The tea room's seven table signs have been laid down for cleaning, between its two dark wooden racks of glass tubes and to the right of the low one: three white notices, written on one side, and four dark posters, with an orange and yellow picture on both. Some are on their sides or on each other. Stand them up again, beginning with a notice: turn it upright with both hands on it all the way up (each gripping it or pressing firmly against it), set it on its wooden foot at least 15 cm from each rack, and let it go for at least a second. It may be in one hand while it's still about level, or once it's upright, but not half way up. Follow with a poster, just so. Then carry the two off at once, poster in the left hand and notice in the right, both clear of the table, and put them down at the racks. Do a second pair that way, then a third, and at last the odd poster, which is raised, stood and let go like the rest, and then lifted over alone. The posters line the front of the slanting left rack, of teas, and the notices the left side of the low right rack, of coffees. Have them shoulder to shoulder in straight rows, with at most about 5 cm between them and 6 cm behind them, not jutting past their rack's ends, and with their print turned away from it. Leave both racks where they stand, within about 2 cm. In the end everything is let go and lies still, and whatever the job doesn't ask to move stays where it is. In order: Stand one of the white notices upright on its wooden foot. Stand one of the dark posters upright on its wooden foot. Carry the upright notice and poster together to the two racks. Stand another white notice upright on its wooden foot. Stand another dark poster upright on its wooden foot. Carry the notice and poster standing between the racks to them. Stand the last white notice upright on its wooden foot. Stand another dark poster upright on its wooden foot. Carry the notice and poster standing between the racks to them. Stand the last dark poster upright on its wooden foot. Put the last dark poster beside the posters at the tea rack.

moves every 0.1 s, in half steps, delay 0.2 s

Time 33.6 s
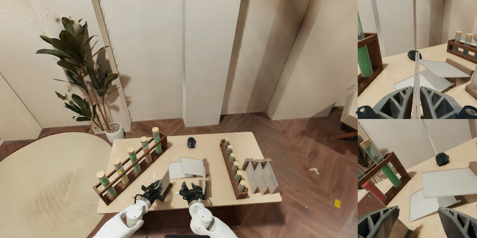C545 R514766377480537591589545502052e591762276 L476770381545528585588501453006e396732269

L499508496
L499508496
L499508497
L499508497
L499508496
L499508496
L499506496497500501539
L499506496497500501539
R518476508502502488492 L497494501503500499529
R535452516503506478492 L499490504503500499509
R552432520508508471495 L499492504
R563432519510510465500 L499494502
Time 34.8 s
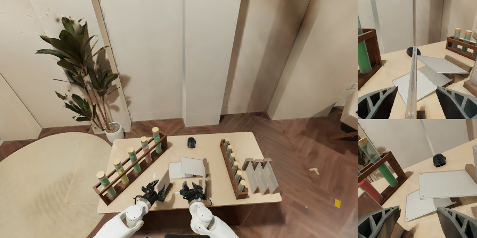C545 R517764378483538591592539500047e591762278 L476772380546530584588500452044e396732269

R577464503509510461500 L501494503
R582494488509510461500 L499496502
R568526475505508468500e540488457
R553544467504504476500e533492448
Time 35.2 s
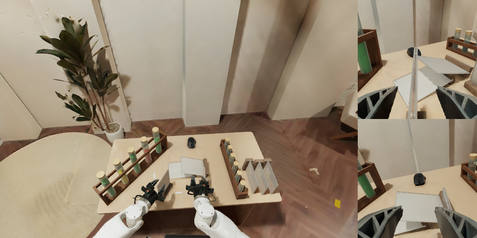C545 R531754380500535594599514495045e595758282 L476772380545530584588500452044e396731269

R529534478499502489500
R508516490
hold
hold
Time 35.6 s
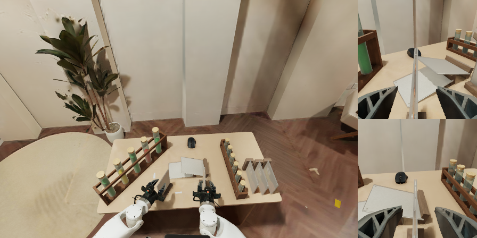C545 R540760376508532594600500492045e601756275 L476771380545530584588500452044e396731269

hold
R500526519
R504552539
R507560542 L501500503
R506552538 L501502504
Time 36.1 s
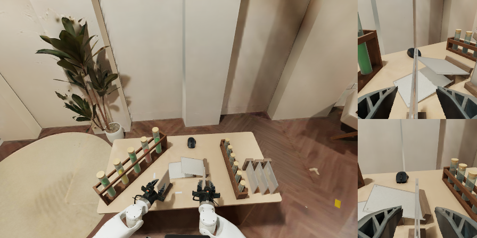C545 R540763378507532594600501492045e600757275 L476771380546530584588500452044e396731269

R502530524501500498460 L501504504500498500460
R502512513501500498460 L499504502500498500460
R498502506502498501470 L500504500500500500471
R499500502502498501490 L500504500500500500491
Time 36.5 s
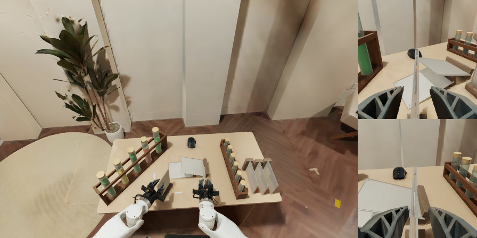C545 R541771384508532594600500492020e599757277 L476771381545529584588500453020e396732269

R502500501500500500495 L500504500499500502495
R502500501500500500495 L500504500499500502495
R502500501500500500495 L500504500500500500495
hold
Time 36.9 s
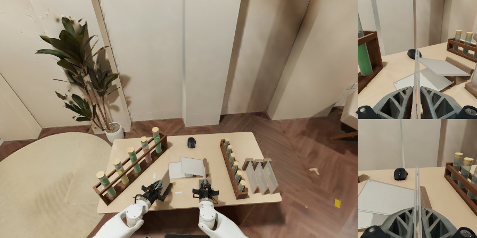C545 R540771385507532595600500492006e599757277 L476771381545529584588500452006e396732269

hold
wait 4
R502478501 L498484499
R500454500 L498464499
R513416505 L499432510
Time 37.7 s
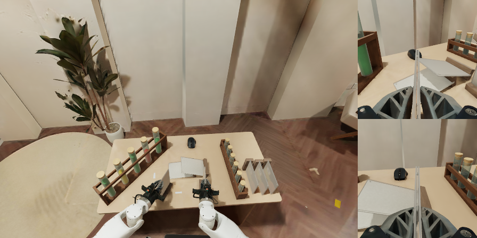C545 R541771384507532594600500493006e599757277 L476771381545529584588500453006e396732269

R527392509504496501495 L499404523
R562390523504492499495 L488402561506504500495
R586400533504490499495 L480416590506508500495
R593438568506492500495 L470428614508506501495
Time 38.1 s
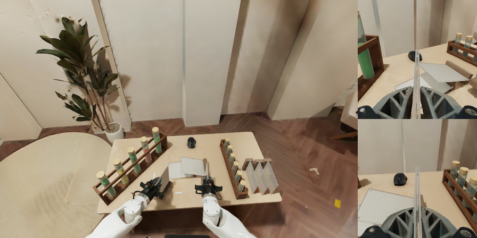C545 R545758385504534594600500495006e603753279 L475762383546532583588499452006e395729272

R581470597506492500495 L468436618508506501495
R571510615501496498495 L472448619506506500495
R560520622501498498495 L476454621506506500495
R543534620500496500495 L490468621506508500495
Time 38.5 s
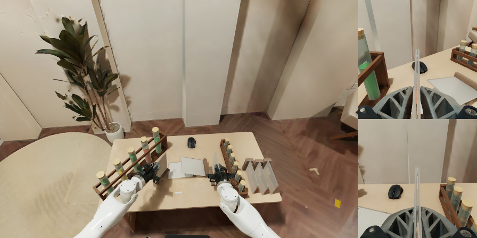C545 R560749400497533594600500503006e612743281 L470753404551532580584501446006e400733283

R537538620502496501495 L501482621506510500495
R535540622500496500495 L519508612504512499495
R535542622 L529524607504512499495
R529542620500498500495 L529548582504508499495
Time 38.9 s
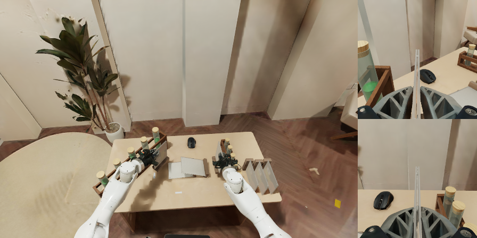C545 R569756424493532594600500508006e607742293 L470752426556532576580503440006e411736301

R519546617 L520560564
R511544597 L513560542
R506538576 L511544531
R500524551 L505522523
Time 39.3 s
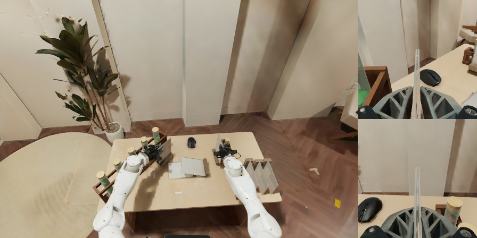C545 R573766448491532594600501510006e595739309 L475765441560531574577504436006e425736315

R499514534 L505510516
R498508518 L503506510
R496506507 L501508503
R496504501 L500506500
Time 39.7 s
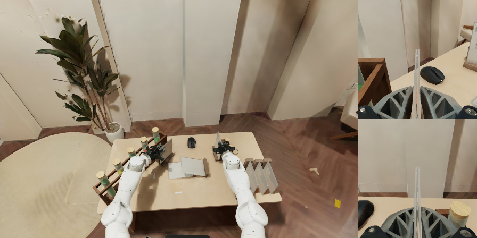C545 R574771457491533594600501509006e584734318 L476771445560530574577504436006e432735319

R494502500 L500506500
R494502500 L501506498
R494502500 L499506497
R494502500 L499506497
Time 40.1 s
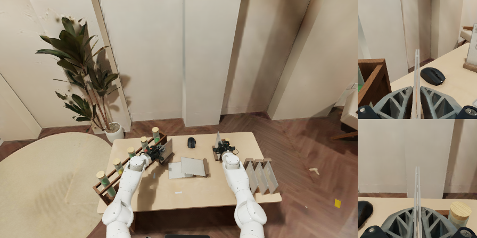C545 R574772457492532594600501509006e583734319 L477771445560529575577504436006e433735319

R494502500 L501506498
R496502501 L501506498
L499506497
L499506497
L501506498
L499506497
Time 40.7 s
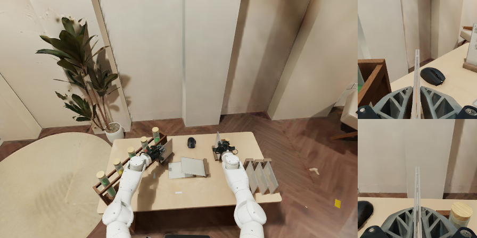C545 R574772457491532594600500509006e583734319 L477771445560529575577504436006e433735319

L499506497
L499506497
R498500499500500500539 L499506497500502500540
R499500497500500500539 L499506497500502500540
R501466490502500501529 L492458493500500500538
R508434482502500501509 L492412487503500499518
R492414468496500507500 L483398475501498484506
R474418453487500513500 L489414463493500470500
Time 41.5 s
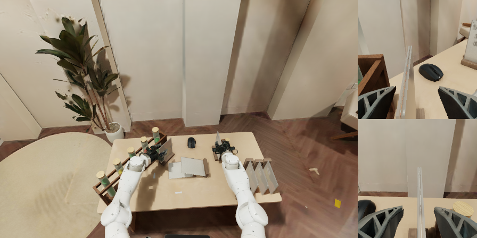C545 R573769456491533594600500509043e585735317 L476769443560531574577504436050e430736318

R452466442480496521500 L490456461490498461500
R444516434475498525500 L495484465489498452500
R452560423476498521500 L498510463485496451500
R462568419481498519500 L495506466485496451500
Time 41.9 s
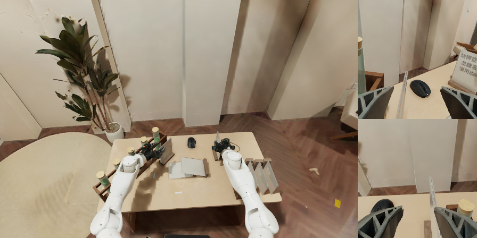C545 R567760446486544589599513509043e594737311 L474756436565521573576483437053e422738311

R476584416483500513507 L496504467488496449500
R477580418485500512507 L496504467488496449500
R479582419488500511500 L499504466486496449500
R483582420490500509500 L496504467486496449500
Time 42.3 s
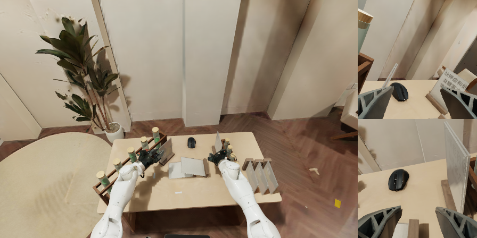C545 R559775429479554581596527507048e596745302 L474759429568505573565450443053e422746303

R487574428491500508500 L496504467488496449500
R491562440492502506500 L496506467487496451500
R496530469 L496506467485496451500
R501508490 L495504466486496449500
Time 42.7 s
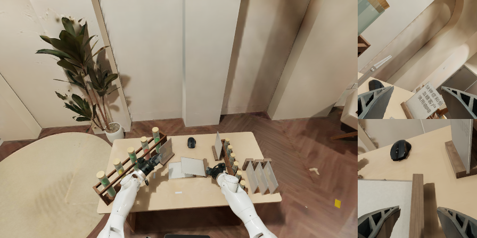C545 R554792414475559577594534505050e599751291 L474760422565489575543424452053e424753295

R506494502 L495506466488496449500
R506494502 L495506466487496451500
R504496501 L494506468488496456500
L493504472489496463500
